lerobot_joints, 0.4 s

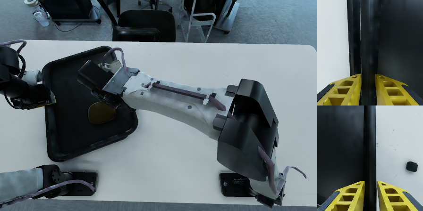R joints 61 131 109 -42 27 30, 324 128 87, 57 13 -81, 38 -92 12, 16. L joints 18 88 56 -48 -6 -3, 273 420 77, 14 16 -98, 38 -92 -9, 17. Camera 60 0 548, 39 0 -92, 0 -100 0
{"right_j1.pos": 61.2, "right_j2.pos": 131.1, "right_j3.pos": 109.1, "right_j4.pos": -42.4, "right_j5.pos": 26.5, "right_j6.pos": 30.5, "right_grip.pos": 17, "left_j1.pos": 18.4, "left_j2.pos": 87.8, "left_j3.pos": 56.1, "left_j4.pos": -47.8, "left_j5.pos": -5.7, "left_j6.pos": -2.8, "left_grip.pos": 18}

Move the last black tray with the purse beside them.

{"right_j1.pos": 62.7, "right_j2.pos": 138.1, "right_j3.pos": 117.7, "right_j4.pos": -47.3, "right_j5.pos": 25.6, "right_j6.pos": 34.4, "right_grip.pos": 0, "left_j1.pos": 22.6, "left_j2.pos": 90.3, "left_j3.pos": 55.0, "left_j4.pos": -45.1, "left_j5.pos": -5.2, "left_j6.pos": 2.9, "left_grip.pos": 0}
